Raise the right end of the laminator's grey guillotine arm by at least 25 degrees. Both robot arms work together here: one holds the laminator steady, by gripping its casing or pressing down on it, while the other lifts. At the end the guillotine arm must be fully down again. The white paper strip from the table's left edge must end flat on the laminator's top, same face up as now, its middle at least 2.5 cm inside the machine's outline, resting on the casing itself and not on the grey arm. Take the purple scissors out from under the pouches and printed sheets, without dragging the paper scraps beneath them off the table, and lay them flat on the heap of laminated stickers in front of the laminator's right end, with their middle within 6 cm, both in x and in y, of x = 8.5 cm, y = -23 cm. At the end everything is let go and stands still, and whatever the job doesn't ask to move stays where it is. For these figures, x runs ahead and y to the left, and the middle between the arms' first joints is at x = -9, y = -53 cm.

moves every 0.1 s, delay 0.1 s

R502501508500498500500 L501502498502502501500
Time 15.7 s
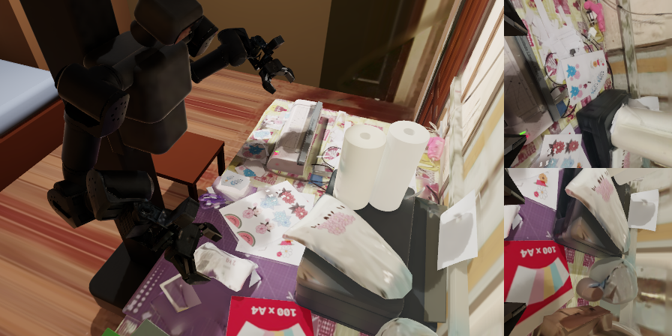C543 R480682357580559488484501401107e381675412 L533680545560557444431501428107e423667555

R505502516500495499500 L501504495504504501500
R509504531501491498487 L501507492507508502493
R511507542502488498487 L502509490509510503494e503483531
R514508553502484497478e479491501 L503511488511512503489e508480537
R515509560502482497485e478490495 L501514487513513504493
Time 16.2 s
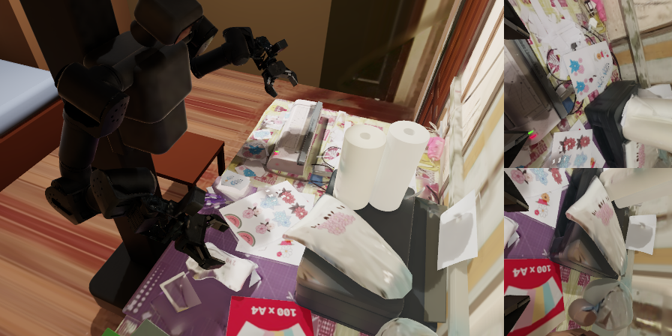C543 R485683371583556500499502400094e378674415 L534682541552565444423507437100e426663563

R513511560501482498479 L502515484514515505488
R515510562501482498486 L503516482515517505491
R515511562501482498479 L503516482516517505487
R516510561502481497486e499497480 L503516482516517506491
R516510561502481497480e505499477 L503516482515517506488
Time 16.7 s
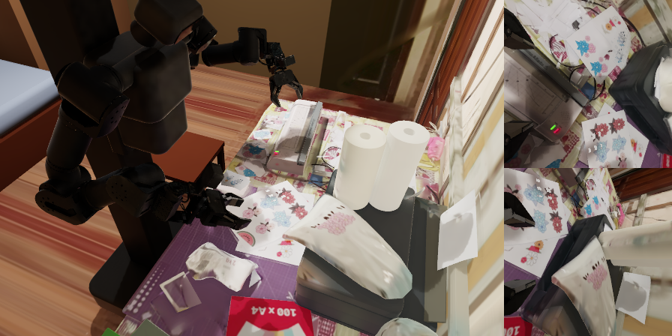C543 R495687403582550528531503405063e373671412 L536690534532582453408515463083e439654578

R516509559500482497486 L504516483515517505492
R517508561501483496481 L504516483516517505487
R518509560501484496487 L504515483516517505491
R518511559501485497483 L505514483516517504487
R518511560501486498488 L506514483516517504491
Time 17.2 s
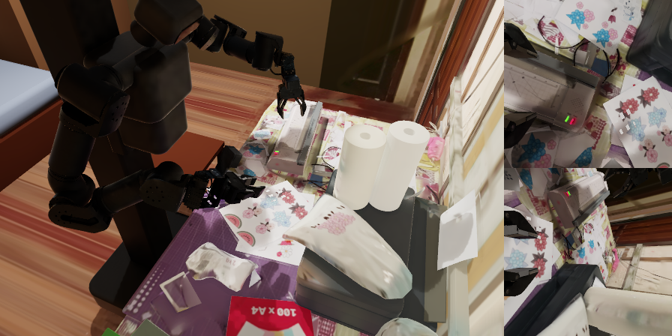C543 R503692433572545553558502419036e381673405 L537698525512595472401512497066e463642587

R519512560500487498486e535509497 L506512485515516504489
R519512560500488497491e537508499 L506510487513515503493
R519514558500489498489 L506509488511512502491
R518516558501490499492 L506507488510510502494
R519516558501492499492 L505505489507508502494
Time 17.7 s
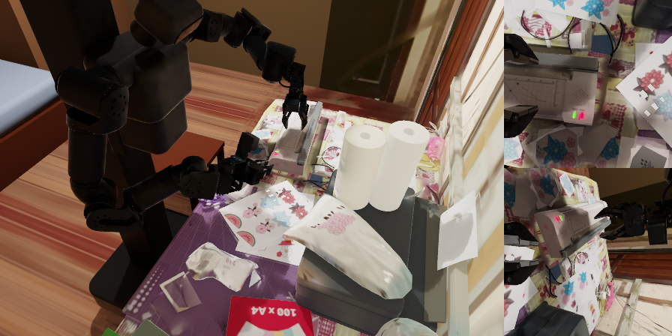C543 R512700463560543567574501433016e398678406 L539704518502600495403503524051e485636583

R518519557500494499495 L504504491504506501500
R518519558500494499495e540501513 L503502496502503501500
R517520558500493500500e544498511 L501501498
R517517550499493499500
R516514546500495499500
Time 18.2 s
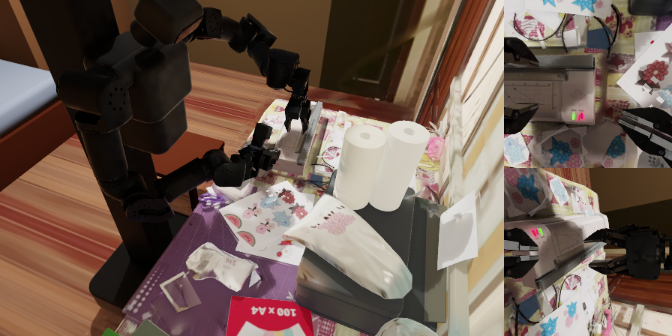C543 R521711492553542574581501442005e415679414 L540706516500600500405500531047e489638578

R511510533500497500496
R507507522e525494499 Le503495501
R505503510e517496494 Le503495501
R503502501498498499500 L501499501
R502500499
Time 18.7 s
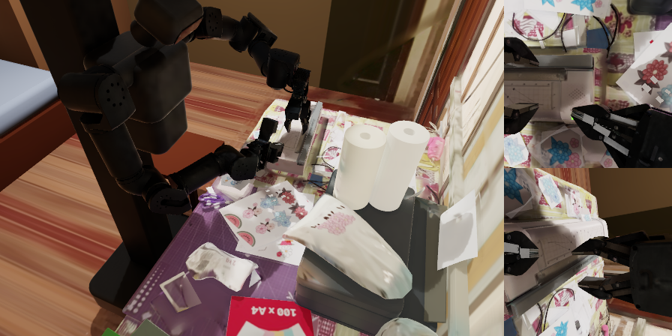C543 R526715505550542576584501445000e427677418 L540706516499600500405499531047e490638578

hold
hold
hold
hold
hold
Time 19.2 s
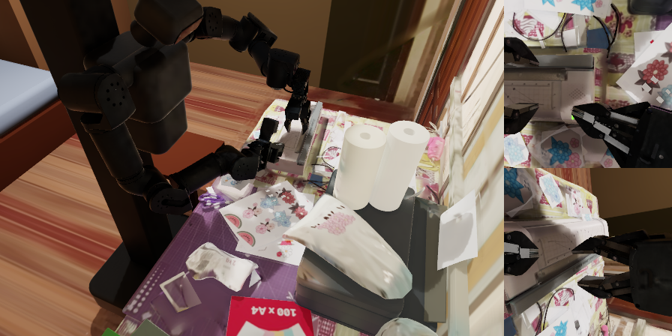C543 R526715505549542576584500445000e427677418 L540706516499600500405499531047e490638578

R502507501 L503504493
R504514503 L507508486
R505516504 L511517474
R506515503 L516522465
R504511501 L512526467
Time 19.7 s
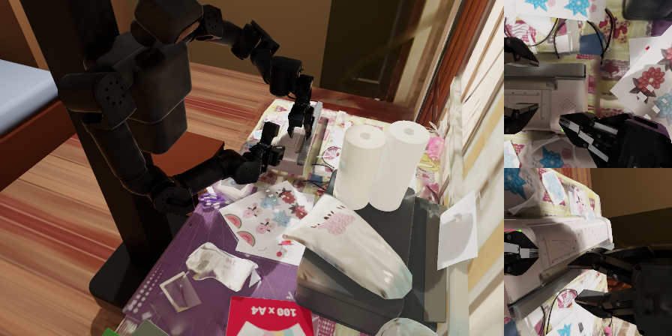C543 R527720506549541577584501446000e430676418 L544710509500600501405500531047e493644572

R502507500 L510526475
R501504501e509496493 L505525487
R501504501e510496492 L501522495
R501503498 L499518499
R501502498 L497516500
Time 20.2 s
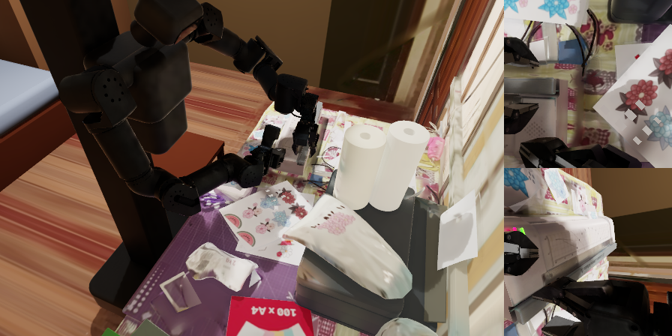C543 R528723507549541577584501446000e435674415 L547722500500600500405500531047e495652562

R501502498 L498509500500500500464
R501502498e504498496 L498504500500500500464
R500502498e503498496 L499501499500500500476
R500502498 L500501499500500500487e503497500
R500502499 L500501499500500500487
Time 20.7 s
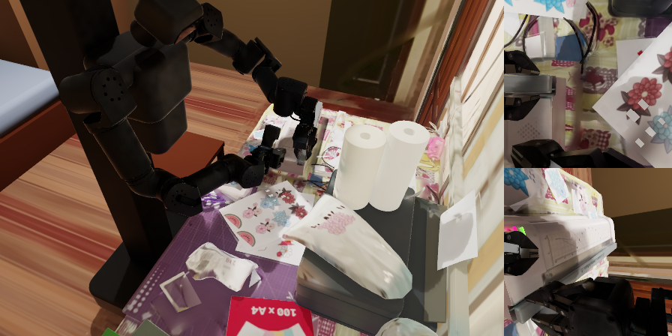C543 R528723506549541577584500446000e436673414 L547725500500600500405500531024e494653561

L500501499500500500487
hold
hold
hold
hold
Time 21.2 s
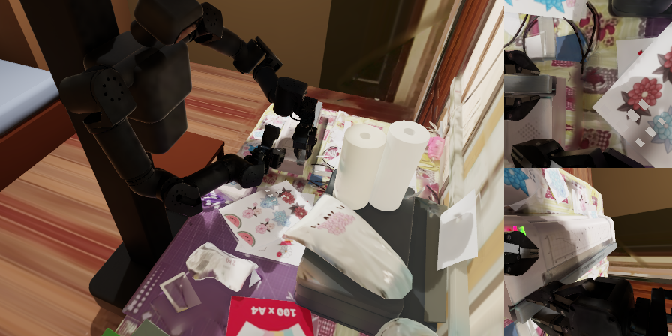C543 R528723506549541577584500446000e436673414 L547725500500600500405500531024e495652562

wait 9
R500502499
R500504499
R500504499 L500494499498500501490
R500503499e507497494 L500488500496500501490
R499503499e508496492 L500474501492500502490
R499503499 L501463502490501503490
R499503499 L502456505488500504490
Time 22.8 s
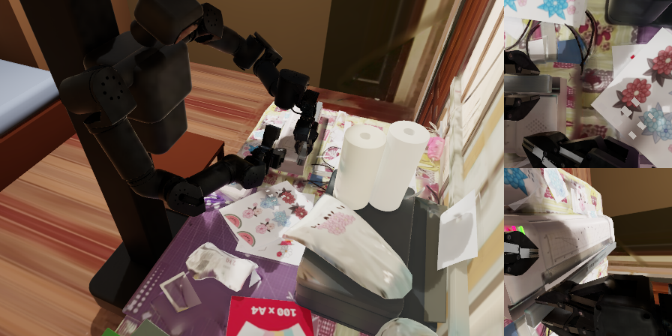C543 R528723506550541577584500446000e438672413 L547718501497600493405500531024e494649566

R499503499 L502453507487500504490
R499503499 L504452510487500503490
R499503499e508496493 L504453512487500503490
R499503499e509495492 L505454514487500503490
R499503499 L506454516487500503490
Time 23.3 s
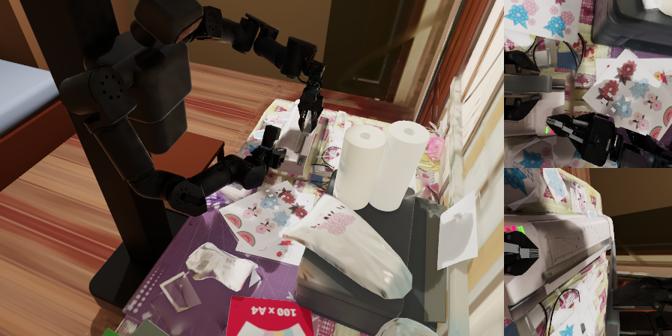C543 R528723506550541577584501445000e439672412 L548694505489595470405499531024e491638578

R499503499 L506458518488500503490e489486514
R499503499 L506462518489500503490e489490511
R499503499 L505473513491500502490
R499503499 L503481509494500501490
R499503498e506496495 L502490505497500501490
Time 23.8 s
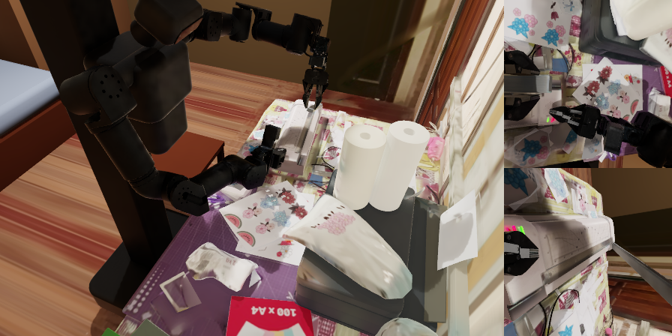C543 R528723507549541577584500446000e440671411 L551676513484587453405500531024e487631584

R499503499e506496495 L501496501
R499503499 L500498500
R499503498
R499503498
R499503499
R499503499
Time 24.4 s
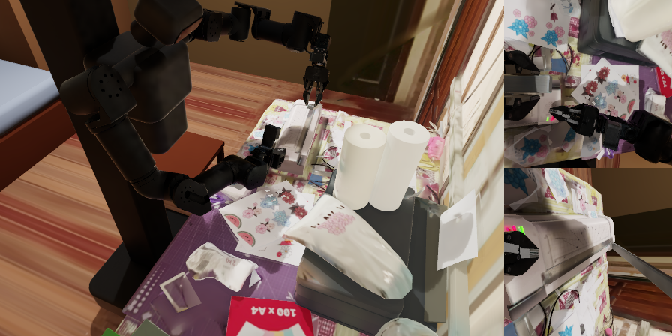C543 R528723507549541577584500446000e441671410 L551675514483586452405499531024e487630584

R499503499
R499503499
R499503499
R499503499
R499503499
R499503499
R499503499 L499507495502500499490
R499503499 L498514491504500498490
R499503499 L495528484509500497490
R499503499 L494539480512500496490
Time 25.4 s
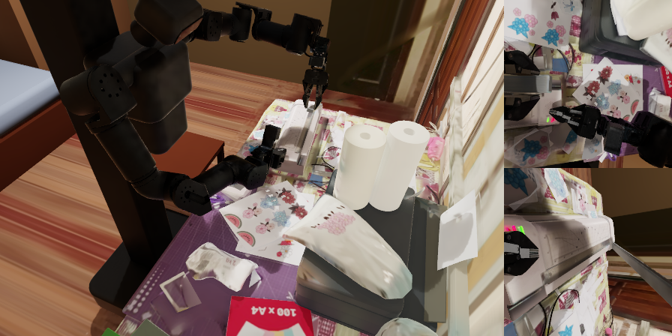C543 R528723507549541577584500446000e441670410 L550679512485588456405499531024e488631583

R499503499 L493548479514500496490
R499503499 L494551480515500496490
R499503499 L495553482515501496490
R499503499 L495553485515501495490
R499503499 L496553489514500495490
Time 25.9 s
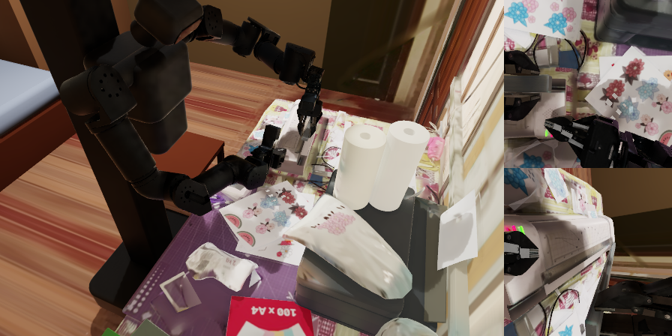C543 R528723507549541577584500446000e441670410 L547703503493598480405500531024e493642573

R499503499 L497552491514500496490
R499503499 L498542495511500497490
R499503499 L499531497508500498490
R499503499 L499519498505500499490
R499503499 L499513498
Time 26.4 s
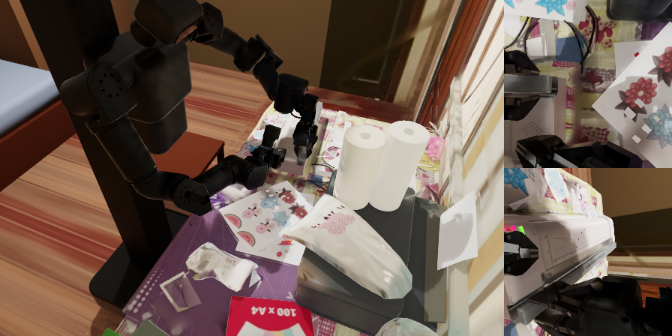C543 R528723507549541577584500446000e441670410 L547723500499600499405500531024e495651562

R499503499 L500507499
R499503499 L500504499
R499503499 L500503499
R499503499 L500503499
R499503499 L500504499
R499503499 L500504499
R499503499 L500503499
R499503499 L500503499
R499503499 L500504499
R499503499 L500504499
R499503499 L500503499
R499503499 L500503499
R499503499 L500504499
R499503499 L500504499501500499523
R499503499 L500503499501500499523
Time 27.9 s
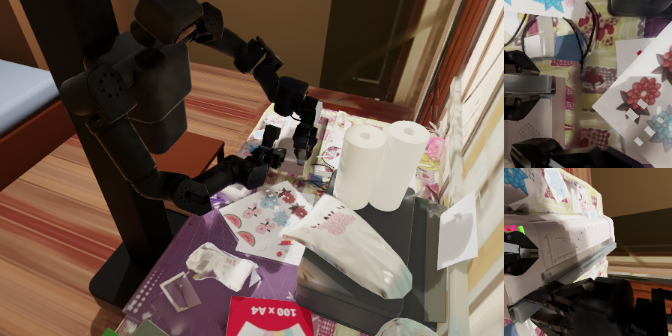C543 R528723507549541577584500446000e441670410 L547725500499600500405499531026e495652561

R499503499 L499502500500500499517
R499503499
R499503499
R499503499
R499503499
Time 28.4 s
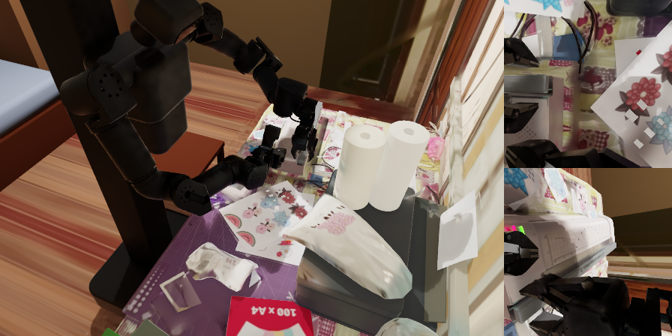C543 R528723507549541577584500446000e441670409 L546726499500600500405500531045e495652561

R498495496 L501493501
R497488494 L501487501
R496474485 L501478501
R495462479501502499500 L501473500500501500500
R493462460502505497500 L491475494498506502500
R488467446503506497500 L480479488496510503500
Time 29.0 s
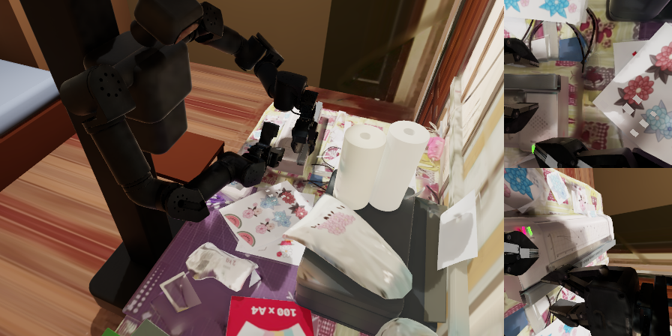C543 R526714498551543575582500443000e437670399 L545717500498600500406499533045e496650563

R484476437502507499500 L467489482494514506510
R483475438502506499500 L459497478493517508510
R484475438502507499514 L454503476493518508513
R485475437502507499505e456485463 L453505475493519508508
R483476438502508499507e453482467 L450507474493520509511e498503499
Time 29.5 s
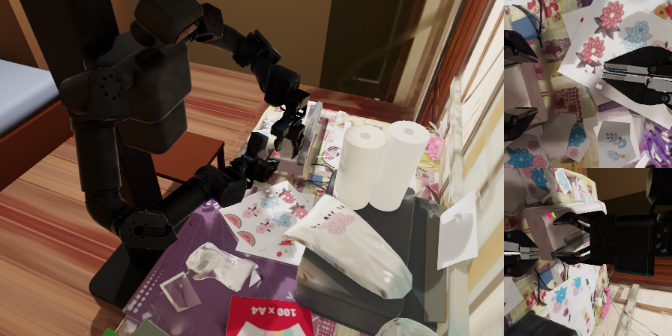C543 R518702465561540568575500434005e419664375 L526713489485598491419493558058e494649566

R482479437502509499500 L450507473492520509507e499505496
R481480438502509499519 L451506473492520509511
R482481437501510500517 L451507472492519509508
R481482437500512501535 L450508472492519509511
R480483437500513500528e460459479 L451508474493519509507
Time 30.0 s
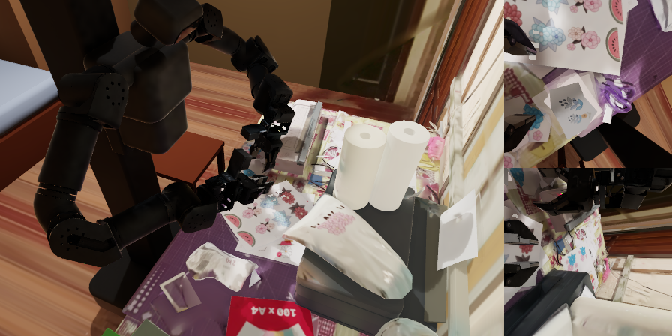C543 R509692432572538557562500421027e398649359 L500717476465593487447492585074e493653563

R479485438500512501540e463455482 L452507475493519509510
R478488439500513502534 L453506474493519509507
R481489447499511501540 L460506477494516508509
R483492456500509502528 L465505480494514507506
R488494470500507502524 L475504486496510505506
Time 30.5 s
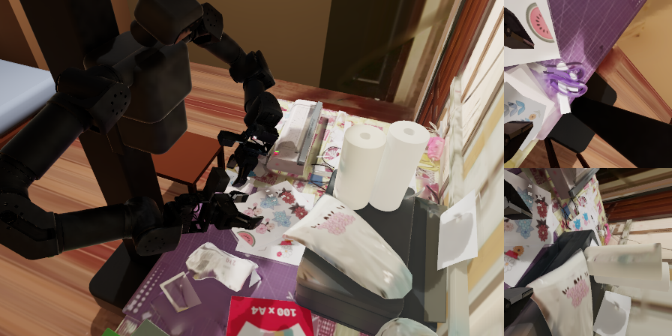C543 R500685400583539539543500410088e384625350 L477720464448585491478498598087e491660554

R491497480500505501513 L482503490498507504500
R495497493501502500507 L491502494499504502500
R498499499 L497501498
R500498503 L500500500e504497500
R500498503
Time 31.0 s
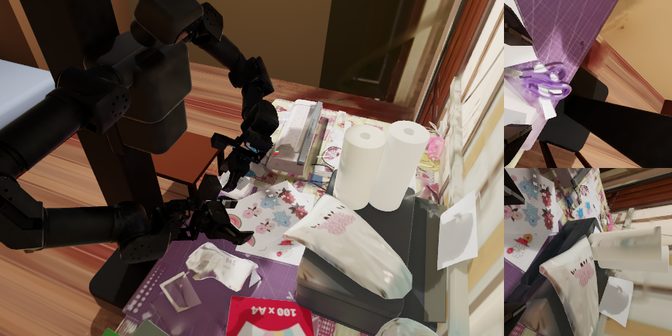C543 R497684392585541534538499407106e383615347 L470721461443582493487500599091e491663549

R500498503
R500498503
R501498502
R501498502
R501498501
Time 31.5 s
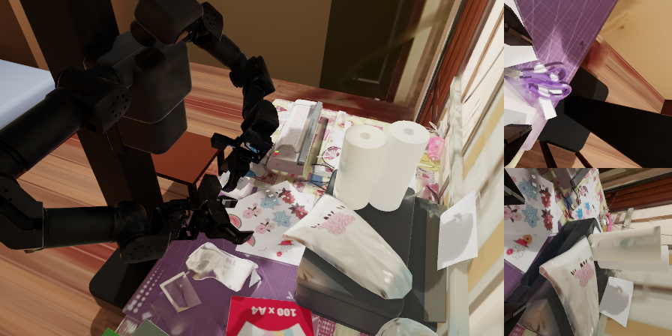C543 R497684393585541534538500407106e383615347 L470721461443582493487500599091e492662549

R500499500
hold
hold
hold
L494504498
L488509497500502500500
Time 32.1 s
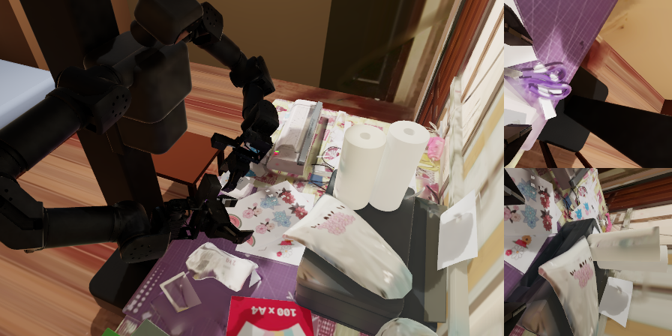C543 R497684393585540534538500407107e383615347 L470721461444582493487500599091e492663549

L475517494500504500500
L467523492500505499500
L463526492500506500500
L465526493500505500500
L478525496500503500500
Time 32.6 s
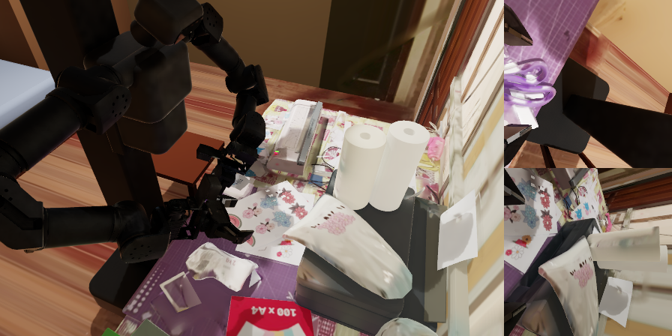C543 R497684393585540534538500407107e383615347 L458731458445583497494500600091e488667544

L488524499
L497519500
L498513500
L499506499500501500468
L499502499500501500468
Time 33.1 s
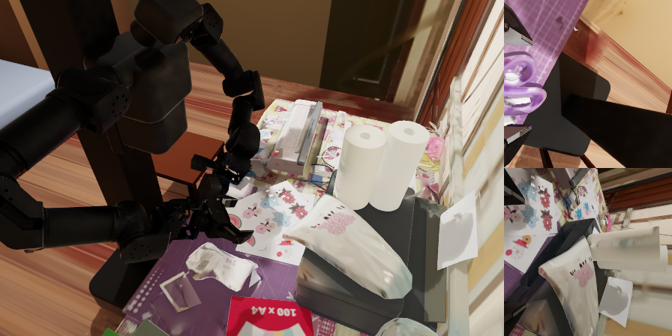C543 R497684393585540534538500407107e383615347 L453740458445583498496500600087e485669541

L499500498500500500478
L499500499500500500486
L499500499500500500486
L500500499500500500486
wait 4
L500497500500500503490
L499495500500500506490
L494497499500499504490
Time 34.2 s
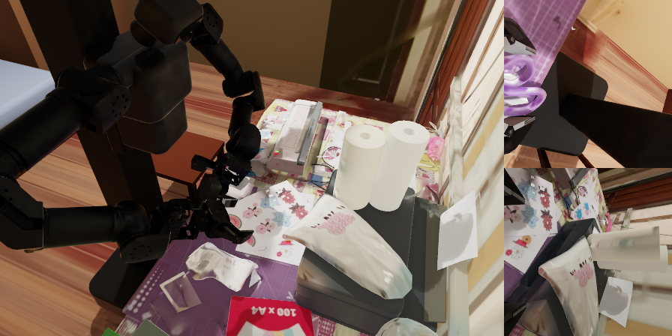C543 R497684393585540534538500407107e383615347 L453740457442581498496500600074e485670541

L488499498
L479498497499498500490
L474497496499497501490
L471496496500497502490
L472496496500497501490
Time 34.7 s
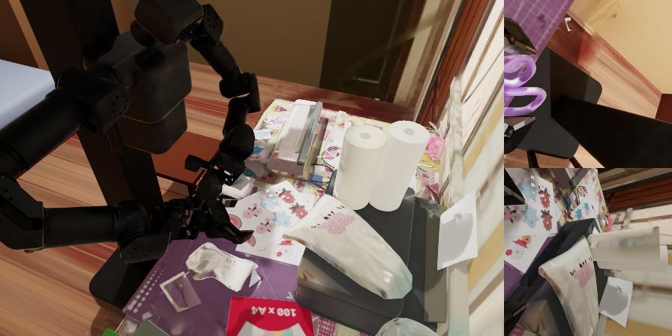C543 R497684393585540534538500407107e383615347 L445740456441580496492499600074e482671541

L482484497499497501490
L492473498499497501490
L500474498499497499490
L501480499
L500490501
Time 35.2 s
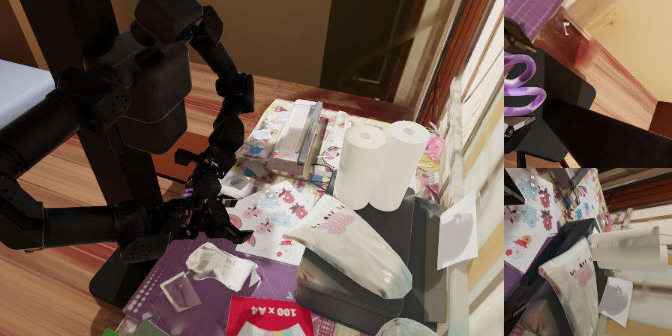C543 R497684393585540534538500407107e383615347 L439731455441580492487500599074e478672544

L500497500e495501503
L500499501e495501502
hold
hold
hold
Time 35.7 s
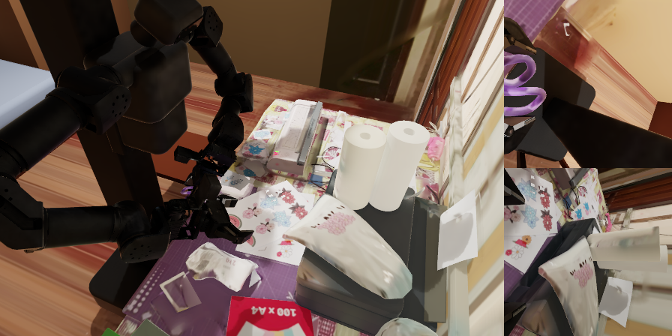C543 R497684393585540534538500407107e383615347 L440729455441580492486500599074e477671546

L506498506500496500490
L512498512500492500490
L523499525501486499490
L531497534501481499490
L537499545502478499490
L540501551502477499490
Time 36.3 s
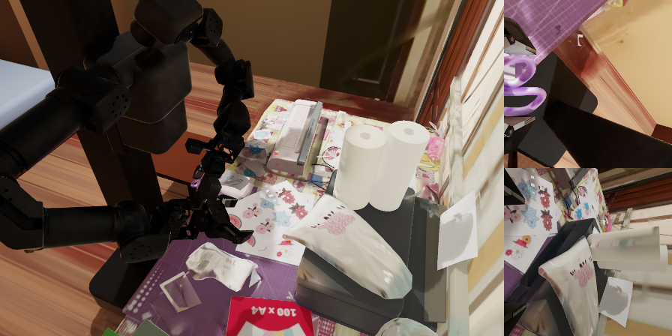C543 R497684393585540534538500407107e383615347 L450728465445581478464500593074e477664561

L541503554503478498490
L541503554503479498490e494452545
L540503554502479499490e496450538
L540504555502478499490
L541506557504479498490
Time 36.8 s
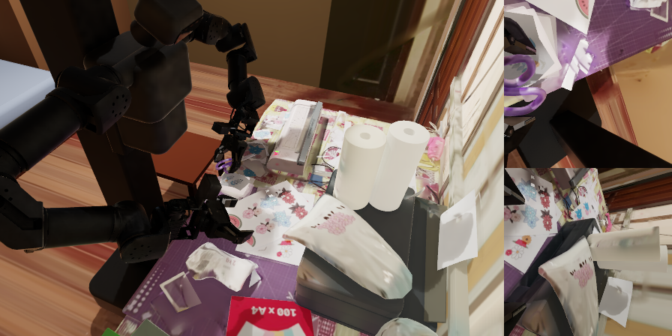C543 R497684393585540534538500407107e383615347 L472728490459582459429500570074e477641584

L540506557504479498490
L534511550503483499490
L528517544503487499490
L517522528502493499490
L508526517
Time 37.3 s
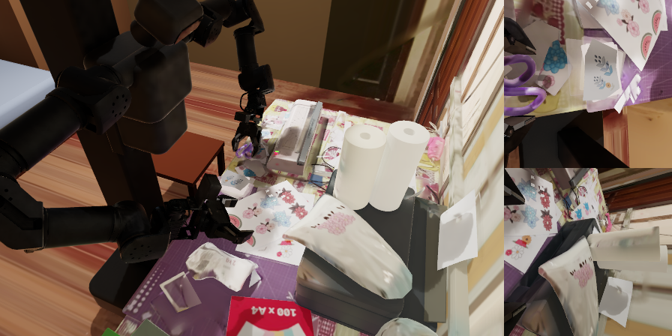C543 R497684393585540534538500407107e383615347 L490733512476584451411500545074e481622590

L502519505
L501512502
L501505500
L501502501
hold
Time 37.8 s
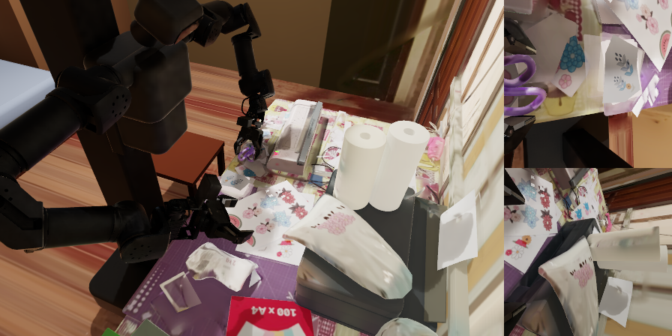C543 R497684393585540534538500407107e383615347 L491740515476584451410500544074e479627590

hold
hold
hold
hold
hold
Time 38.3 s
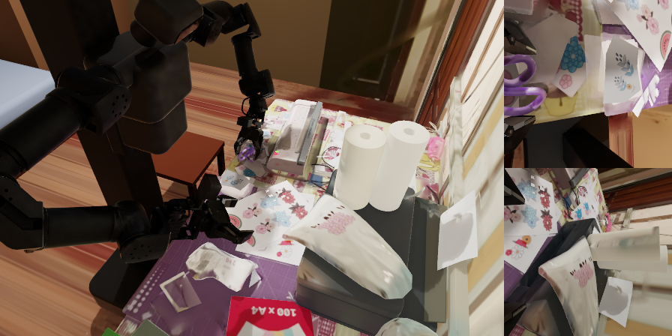C543 R497684393585540534538500407107e383615347 L491740515476584451410500544074e479627590

hold
hold
hold
hold
L500500500500499500515
L500500500500499500515
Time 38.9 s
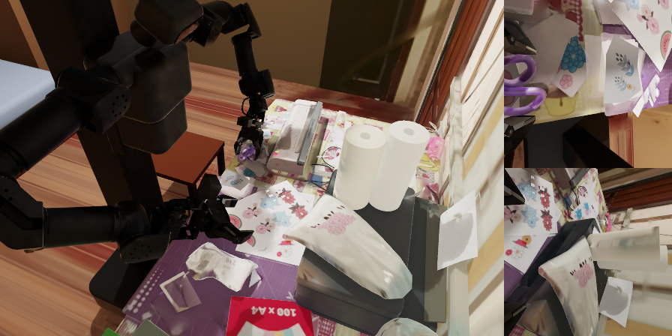C543 R497684393585540534538500407107e383615347 L491740515476584451410500544075e479627590

L499500500500500500511
hold
hold
hold
hold
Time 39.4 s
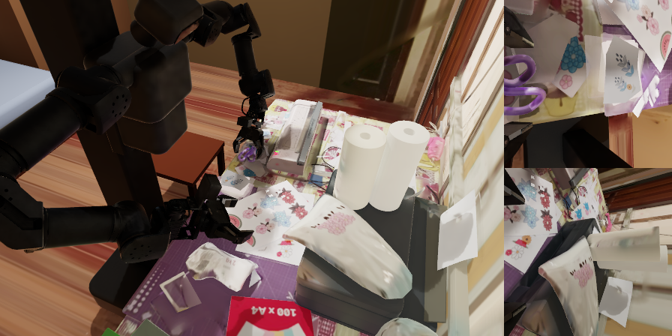C543 R497684393585540534538500407107e383615347 L491740515476584451410500544088e479626590

L500492500
L501484501
L503469505500499500500
L504458508
L512460525503490500495
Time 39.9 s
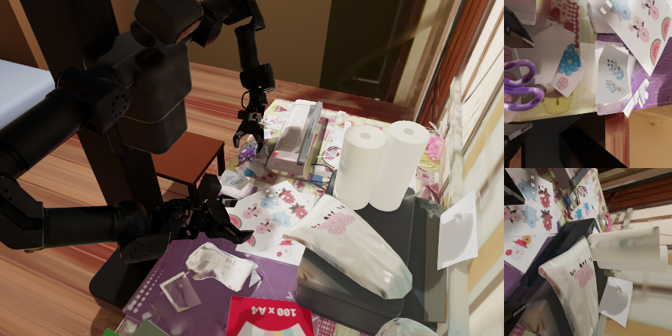C543 R497684393585540534538500407107e383615347 L492731516477584450409500542088e483616590

L520467539504481501495
L523480553507476502490
L528489557507471501493
L530493559507469500489
L531493560506469500492
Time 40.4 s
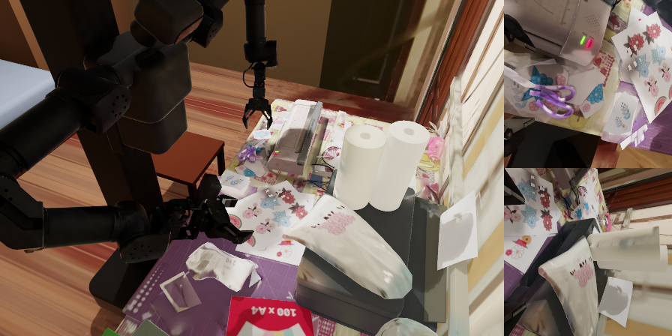C543 R497684393585540534538500407107e383615347 L505718536498587451400497499077e492589585

L531493559505470501489
L532495560506470501493e499489497
L532497558505469501491e499494499
L530498558504470501494
L531500558504470501492
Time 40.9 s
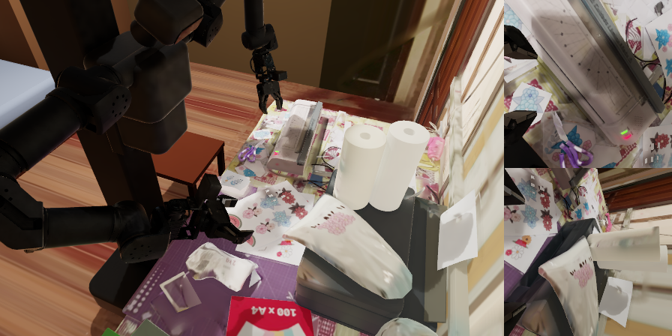C543 R497684393585540534538500407107e383615347 L522715565521591464418497443063e491584584

L532502557503470501494
L532504555502471501493
L532506555502471501495
L534506554501471501494
L534507554501471501495
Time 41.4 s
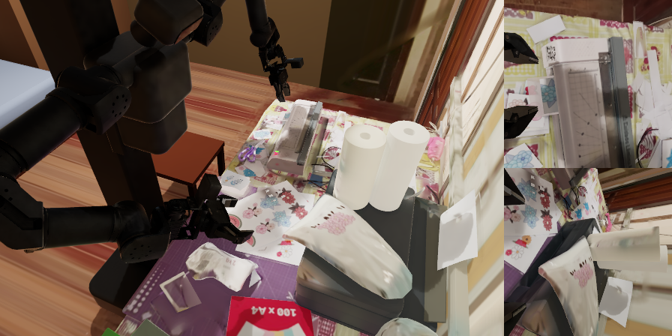C543 R497684393585540534538500407107e383615347 L538718595532593485461498408053e489589586

L533506549501473500495
L531504544501476499500
L523502532501483499500
L517501521500489499500
L510501509500494499500
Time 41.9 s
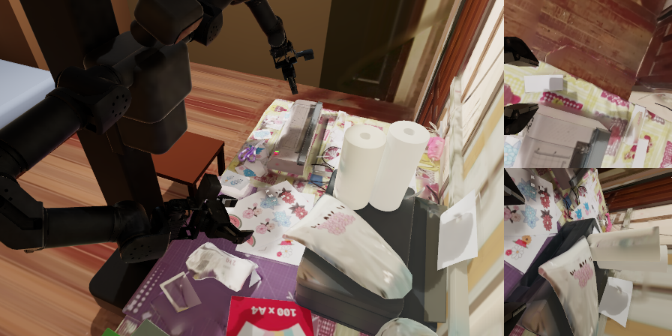C543 R497684393585540534538500407107e383615347 L551721617533594500502500400047e488601589

L506499503
L502499500
hold
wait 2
L505505500500500501500
L509511500499500503500
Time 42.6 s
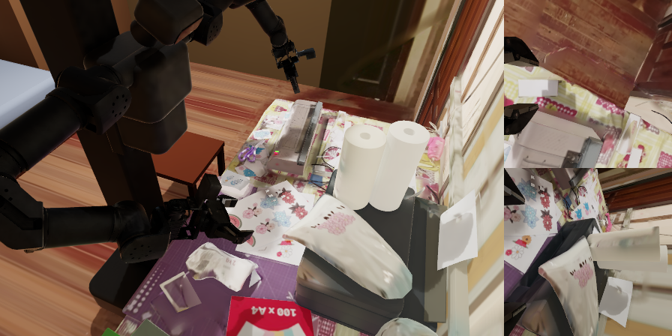C543 R497684393585540534538500407107e383615347 L552721618533594502505501400047e487606589

L516518498499498504500
L522522498498497504500
L524523493496496500500
L522522490497496498500
L512521493
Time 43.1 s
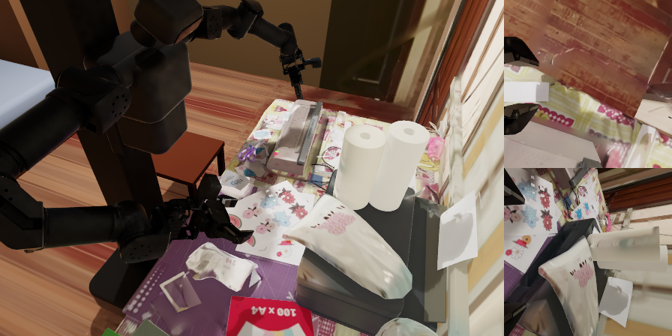C543 R497684393585540534538500407107e383615347 L557732619525597503506501400047e489628584

L506521495
L503517497
L502513497
L501509499
L500507499
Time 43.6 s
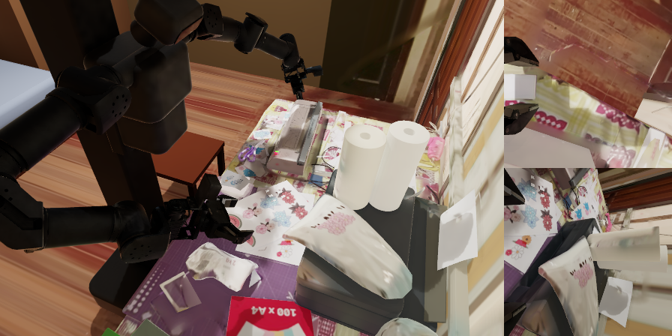C543 R497684393585540534538500407107e383615347 L559741618525597502507500400047e495638575

L500504500499500500478
L500502500499500500478e505503493
L500502499500500500485
L499503497500500500493
L499503497500500501493
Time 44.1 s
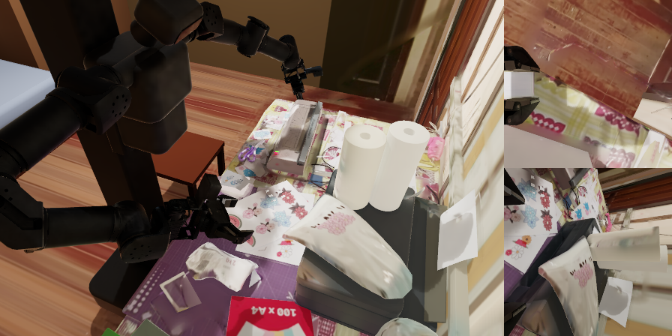C543 R497684393585540534538500407107e383615347 L560742618526596502507500400032e497639571

L498503497500501501494
L499503497500500501504
L498503497500500501490
L499503497
L499503497499501500504
